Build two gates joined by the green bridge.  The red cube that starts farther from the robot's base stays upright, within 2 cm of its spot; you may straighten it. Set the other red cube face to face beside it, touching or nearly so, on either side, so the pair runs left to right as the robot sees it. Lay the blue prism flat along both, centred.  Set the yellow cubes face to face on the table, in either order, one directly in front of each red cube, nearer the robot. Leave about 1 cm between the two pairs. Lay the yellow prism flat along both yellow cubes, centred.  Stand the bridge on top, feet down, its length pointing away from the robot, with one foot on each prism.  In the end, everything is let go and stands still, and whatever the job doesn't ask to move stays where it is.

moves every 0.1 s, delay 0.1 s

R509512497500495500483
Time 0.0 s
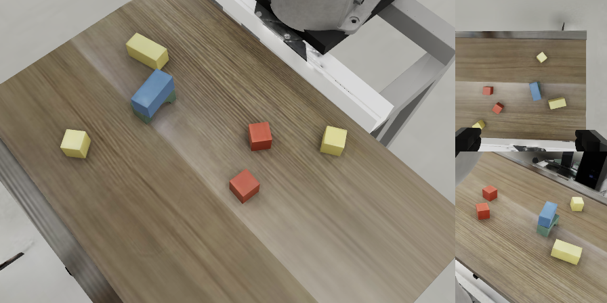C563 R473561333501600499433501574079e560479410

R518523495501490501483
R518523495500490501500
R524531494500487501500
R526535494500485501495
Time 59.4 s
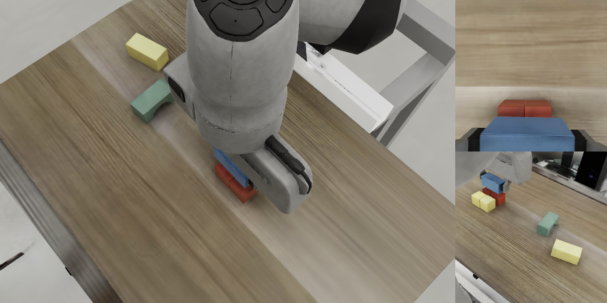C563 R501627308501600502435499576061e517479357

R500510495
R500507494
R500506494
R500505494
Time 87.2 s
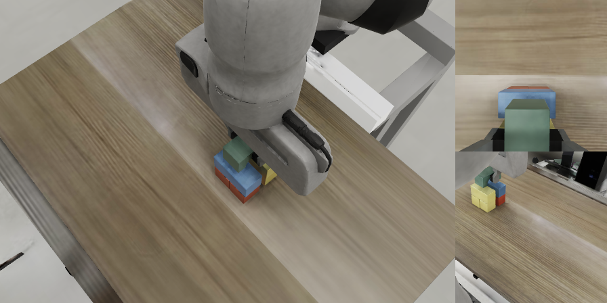C563 R504621310500600500435500576029e524475365

R501508497
R501506497
R501505497
R501505498
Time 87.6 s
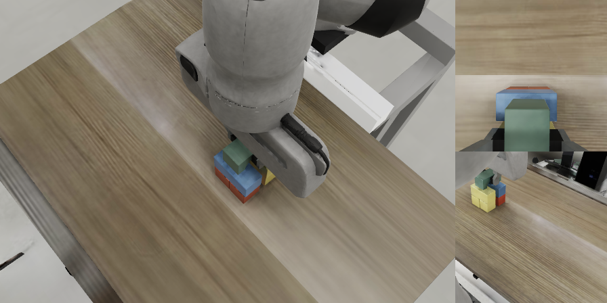C563 R504622310501600500435500576029e523475363

R500504498
R500504499
R500502499
hold
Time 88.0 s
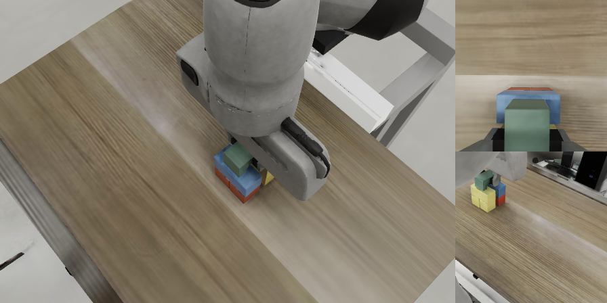C563 R505623310501600500434500575029e522476362

hold
hold
hold
R500499501500500501528
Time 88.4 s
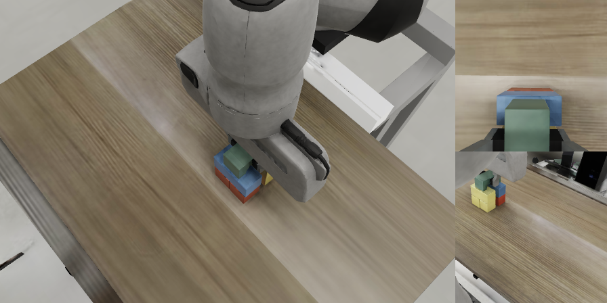C563 R505623309501600500434500575029e522476361

R500499501500500501528
R500499501500500500520
hold
hold
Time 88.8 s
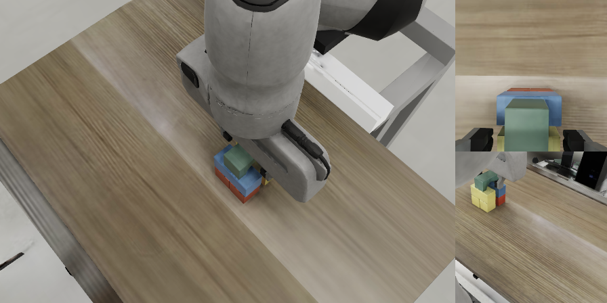C563 R505623309500600500434500575057e522476361

hold
hold
hold
hold
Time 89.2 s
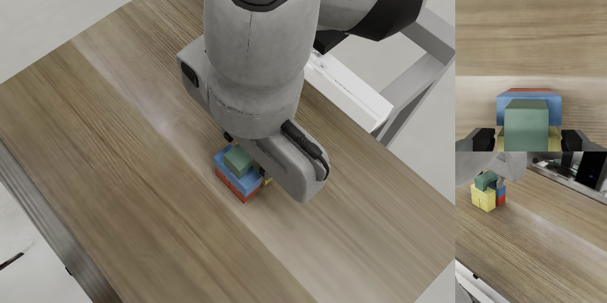C563 R505623309501600500435500576055e522476361

R500492502
R500485503
R499471504
R499459507
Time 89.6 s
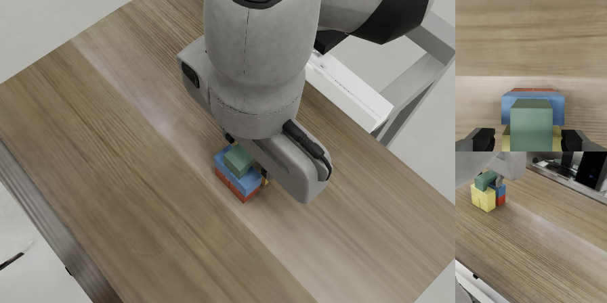C563 R505622308502600499435501576055e523475363

R499450508
R500445509
R501458510
R503473510
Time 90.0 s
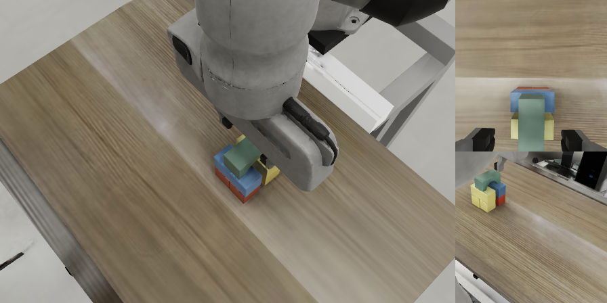C563 R504611308502600500435501576055e532472374

R505487509
R505496508
R505499507
R505499505
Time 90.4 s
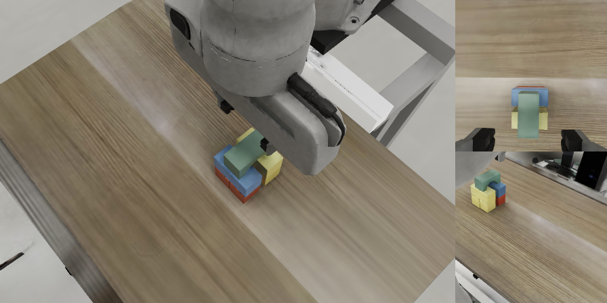C563 R504606309500600499434501575055e537471382

R504498504
R502498502
R500498501
hold
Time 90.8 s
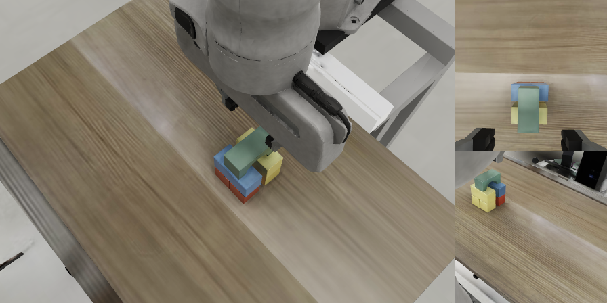C563 R505606310501600500434500575055e537471382

hold
hold
hold
hold
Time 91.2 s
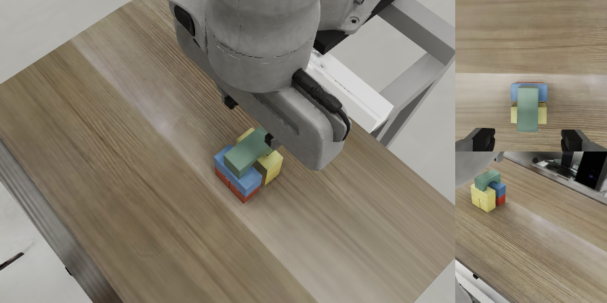C563 R505605310501600500434500575055e538471383

hold
hold
hold
hold
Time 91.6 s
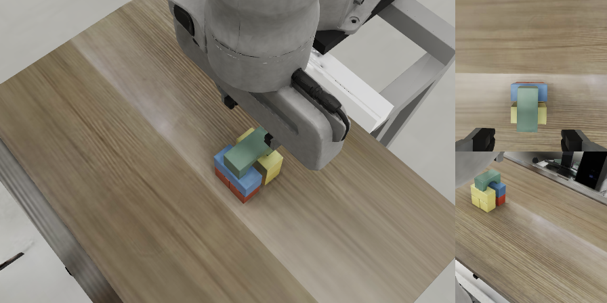C563 R505605310501600500434500575055e537471383

hold
hold
hold
hold
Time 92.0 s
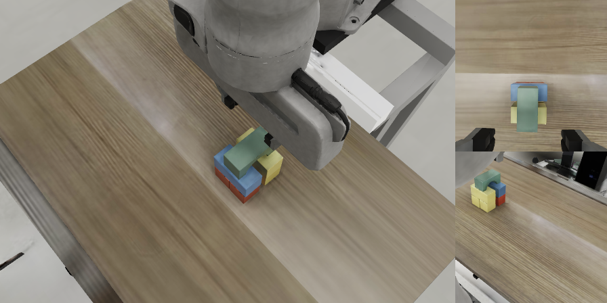C563 R505605310501600500434500575055e537471383

hold
hold
hold
hold
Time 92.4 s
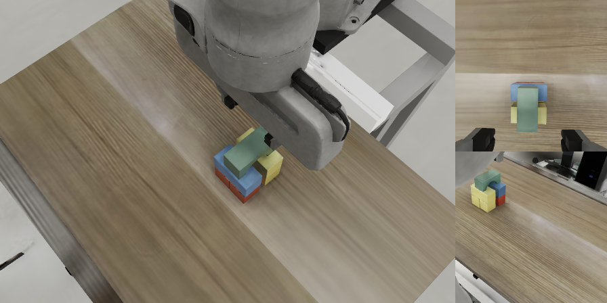C563 R505605310501600500434500575055e537471383

done
